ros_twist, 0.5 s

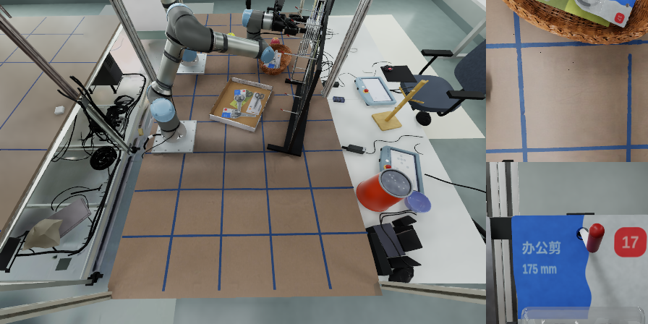R 752 -64 482, 96 -27 0, -27 -96 -1, 82. L 469 371 354, 0 0 -100, 0 -100 0, 87. Camera 433 -1113 997, -1 48 -87, 100 -1 -1

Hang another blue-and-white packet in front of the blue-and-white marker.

right_twist: {linear: {x: 0.000, y: -0.002, z: -0.002}, angular: {x: 0.00, y: 0.00, z: -0.01}}
right_gripper: {position: 0.088}
left_twist: {linear: {x: 0.000, y: 0.000, z: 0.000}, angular: {x: 0.00, y: 0.00, z: 0.00}}
left_gripper: {position: 0.087}
